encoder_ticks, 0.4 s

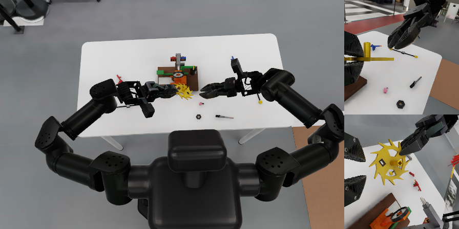R joints -57 -65 67 -107 -76 34 40, 413 -85 204, 3 88 -47, 85 -27 -46, 24. L joints -48 65 -61 -114 -12 -22 -30, 416 38 221, 22 -83 -50, -39 40 -83, 6. Camera -24 57 1250, 30 0 -95, -2 -100 -1
1394,1306,2810,835,1189,2430,2499,24,1507,2783,1352,756,1913,1793,1703,6

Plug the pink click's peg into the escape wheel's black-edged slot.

1367,1349,2843,888,1341,2402,2596,24,1505,2783,1352,753,1910,1796,1699,0
